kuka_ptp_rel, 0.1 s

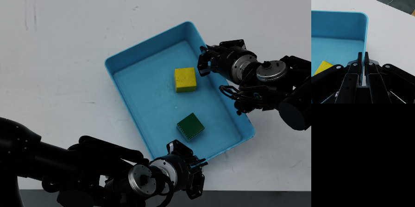R joints 90 -18 -33 72 125 -4 7, 513 -84 136, 56 39 -73, 53 -85 -5, 6. L joints -78 12 9 -115 -104 21 -40, 239 -61 137, 23 -57 -79, 92 38 -1, 6. Camera 144 42 1056, 25 0 -97, -1 -100 0

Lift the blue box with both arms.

R: PTP_REL {A1 -0.73, A2 2.19, A3 -0.19, A4 -4.47, A5 -1.48, A6 -1.36, A7 -3.85}
R: GRIP(0.0)
L: PTP_REL {A1 -3.25, A2 -2.47, A3 2.99, A4 0.98, A5 -3.86, A6 -5.31, A7 -1.65}
L: GRIP(0.0)
